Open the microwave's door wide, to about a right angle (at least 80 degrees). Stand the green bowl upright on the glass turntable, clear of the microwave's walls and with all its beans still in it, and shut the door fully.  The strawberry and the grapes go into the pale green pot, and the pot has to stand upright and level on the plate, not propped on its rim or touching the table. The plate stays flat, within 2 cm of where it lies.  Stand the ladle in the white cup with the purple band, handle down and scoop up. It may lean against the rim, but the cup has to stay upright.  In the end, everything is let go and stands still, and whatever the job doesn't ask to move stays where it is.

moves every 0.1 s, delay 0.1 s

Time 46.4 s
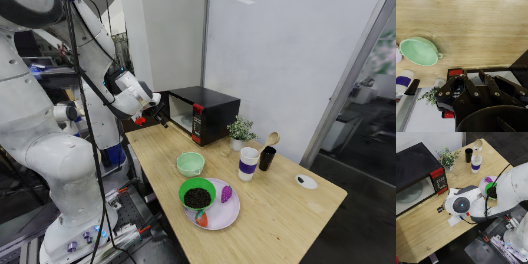C530 R451605444537587534441494580040e409479336

R511503469501503494500
R511503468501503494500
R512503466500503493500
R515505462500504491500
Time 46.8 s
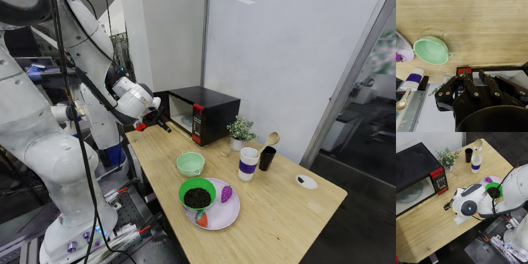C530 R457607435546583532444499583040e408479332

R509504470500503494500
R509504469500503494500
R511505467500503493500
R515507461500504492500
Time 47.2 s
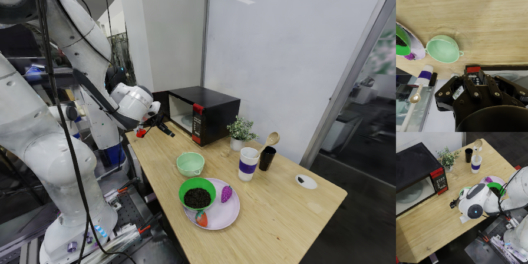C530 R464608425555579528449505586040e406479330

R509506469500503494500
R508506468500503494500
R510507467500503493500
R513508462500503492500
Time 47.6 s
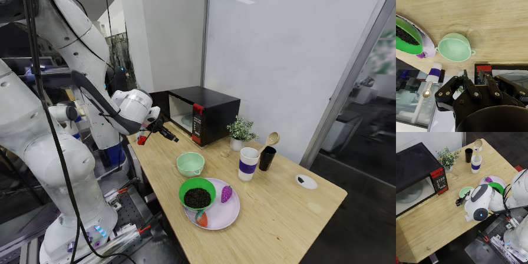C530 R471610415564573525454510588040e405479328

R507508469499502495500
R508508467499503496500
R510509465499503495500
R514510460499504493500
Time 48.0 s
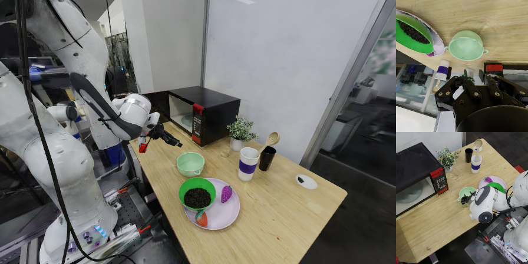C530 R477611406571567522459515590040e405479327

R509510467499503496500
R509511466499503496500
R511512464499503495500
R514514458498504494500
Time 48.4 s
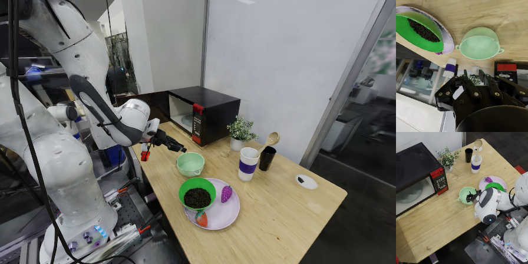C530 R483612397579559518465518592040e405479327

R508515466498504497500
R509517465497504497500
R512518464497504496500
R515520459497505496500
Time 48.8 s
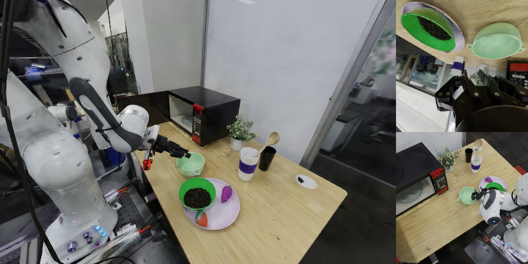C530 R489612387585551515471521593040e406479327

R510521465497504498500
R507525469497504499500
R505526473497503500500
R504527475497503500500
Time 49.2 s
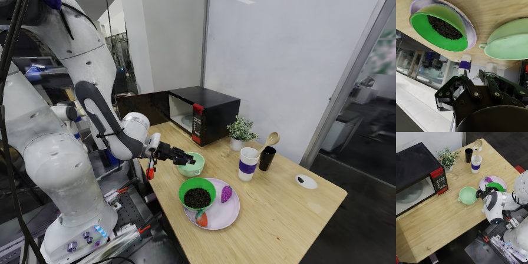C530 R495614378589544511476523594040e410479331

R503527476497503501500
R501525479497502502500
R498525484496502503500
R497525488496501503500
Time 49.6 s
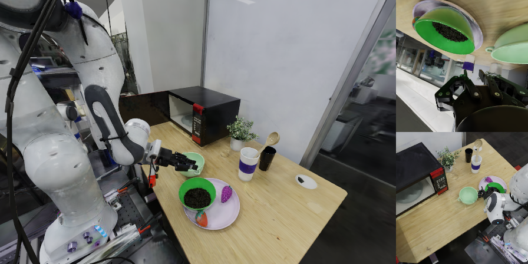C530 R498618374591541510479524595040e415480336

R496524491497501504500
R495524494497501504500
R495524495497501504500
R495523497497500504500
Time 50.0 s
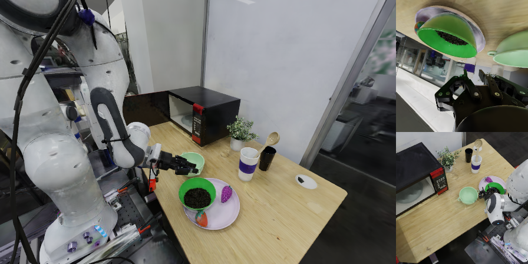C530 R498621372591540508480524595040e418481340

R494521498497500504500
R494518499497500504500
R494516499497500504500
R493514499497499504500
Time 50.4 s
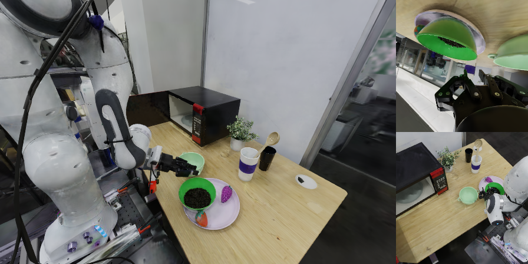C530 R498623372591540508481524595040e421482343

R493513498497499504500
R493512498497500504500
R493511498497500504500
R495509498498500503500
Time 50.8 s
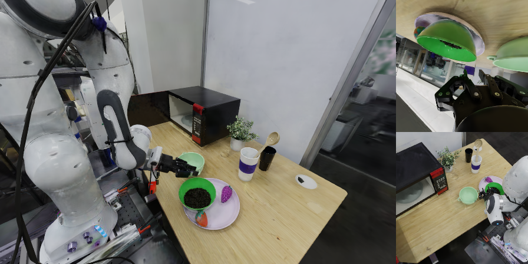C530 R498624372591541508480525595040e422482344

R497506498498500503500
R499503498
hold
R502499499
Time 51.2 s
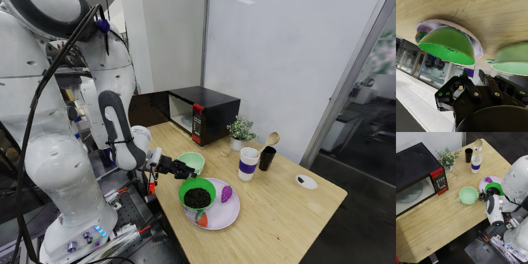C530 R496627371590544508479525594040e423483345

R501498500
R501498500
R500498500
R500498500
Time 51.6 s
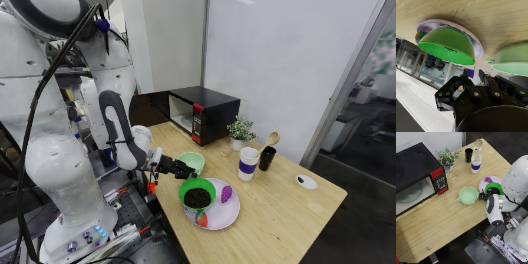C530 R497627371589544508479526594040e423483345

R500498500
R500498500
R500498500
R500498499
R501502499
R502506498
R504517497
R506527496
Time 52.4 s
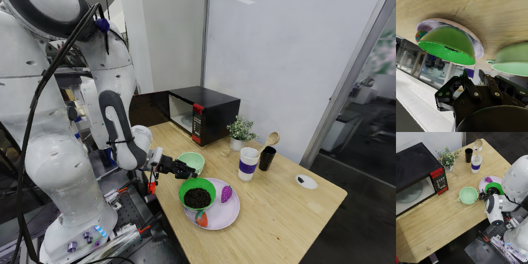C530 R497627371589544507479526594040e423483345

R507531497
R508531498
R506525499502500499494
R504519500503500499494
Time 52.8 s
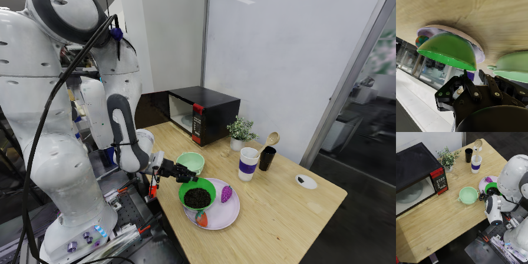C530 R498632370589545506480528594040e428486350

R503513501503499499491
R502508502503499499500
R502506502503499498489e514506504
R502505502503499498493e513506502
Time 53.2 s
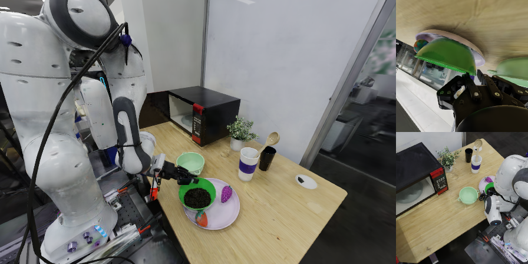C530 R498635369589545505480529594029e431488354

R502505501503499499471
R501506500503500500477
R500505500502500500480
R500503501502500500490
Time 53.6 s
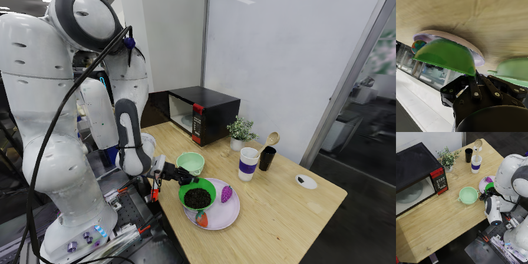C530 R499636369589544507480527594009e433489354

R499503501501500500493
R499502501501500500493
R499497501500500501493
R499492500e494492486
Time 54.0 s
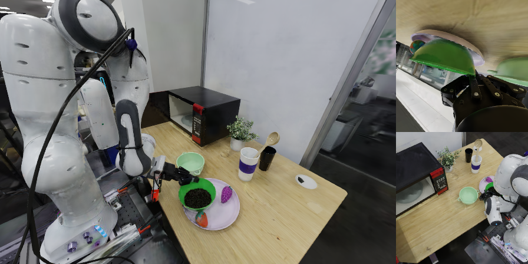C530 R499636370590543507480526594007e434489354

R499478500e478483473
R499464500
R498458500
R498454499498498499493
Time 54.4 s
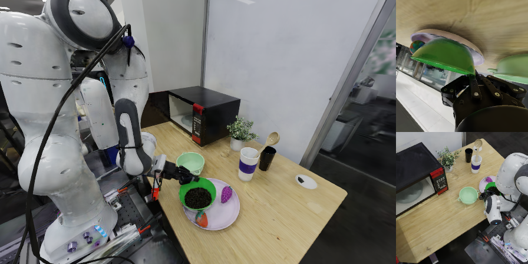C530 R500634370589545507481524595007e432487350

R497461497497498498493
R496471495497499498493
R495479494496499498493
R496485494496499499493
